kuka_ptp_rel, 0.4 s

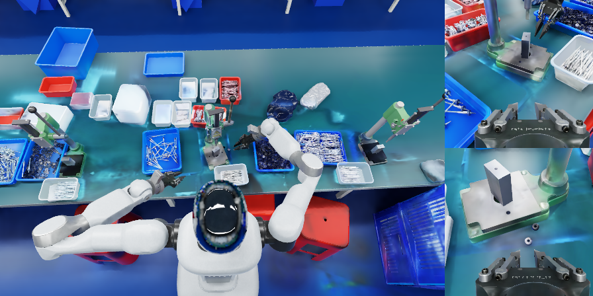R joints 0 59 -57 52 31 -4 -61, 586 -113 35, 2 60 -80, 100 -3 0, 22. L joints -41 5 117 -129 -63 15 1, 370 186 137, 53 -53 -67, -71 -71 0, 27. Camera -143 11 1407, 47 -3 -88, -3 -100 2

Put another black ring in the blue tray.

R: PTP_REL {A1 -0.04, A2 1.45, A3 -0.01, A4 -1.11, A5 -0.04, A6 -0.22, A7 0.25}
R: GRIP(21.6)
L: GRIP(28.1)
